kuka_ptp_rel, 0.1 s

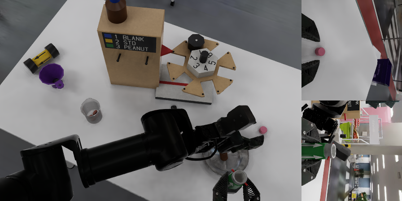R joints 20 -55 43 -125 -15 -23 -40, 348 -120 188, 95 32 0, 32 -95 1, 32. L joints -33 6 -53 -74 26 28 3, 552 -162 34, 62 -61 -50, -70 -71 0, 40. Camera 158 -4 826, 39 19 -90, 43 -90 0

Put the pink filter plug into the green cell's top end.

R: GRIP(19.6)
L: PTP_REL {A1 -1.60, A2 -0.14, A3 -2.19, A4 2.31, A5 2.57, A6 -1.91, A7 0.90}
L: GRIP(39.2)
